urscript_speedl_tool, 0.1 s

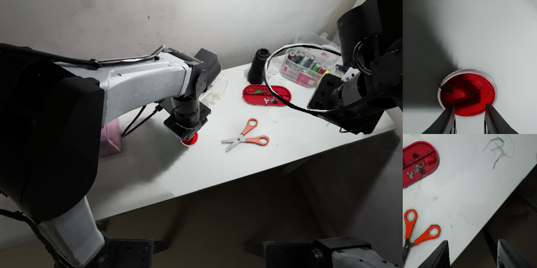R 248 381 225, 22 91 35, 86 0 -52, 40. L -41 538 255, -1 100 -1, 66 2 75, 26. Camera 569, -2 91 42, 100 2 0

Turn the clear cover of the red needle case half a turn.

speedl(in_tool([0.000, 0.000, 0.000, 0.00, 0.00, 0.00]), a=5) # right
rq_move(147) # right
speedl(in_tool([-0.001, -0.005, 0.016, 0.00, 0.00, 0.00]), a=5) # left
rq_move(188) # left
